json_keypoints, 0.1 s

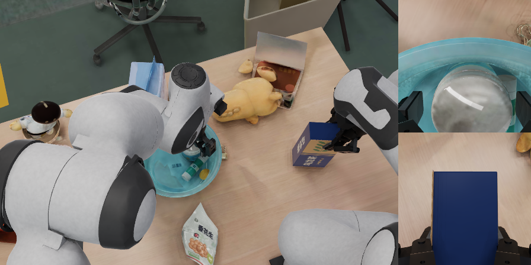R 254 -378 170, 17 34 -93, 93 -37 3, 38. L 396 -87 57, 0 0 -100, -88 -47 0, 80. Camera -88 71 1219, 39 -15 -91, -35 -94 0
{"right": {"points": [233.6, -419.1, 280.7, 226.8, -367.5, 168.8, 280.6, -389.1, 170.5]}, "left": {"points": [396.1, -86.9, 177.4, 351.9, -110.5, 57.5, 439.8, -63.3, 57.3]}}

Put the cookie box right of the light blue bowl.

{"right": {"points": [229.3, -424.1, 272.7, 234.8, -382.4, 159.9, 253.4, -389.7, 159.9]}, "left": {"points": [393.7, -84.9, 178.7, 349.7, -108.4, 58.6, 437.8, -61.0, 58.8]}}
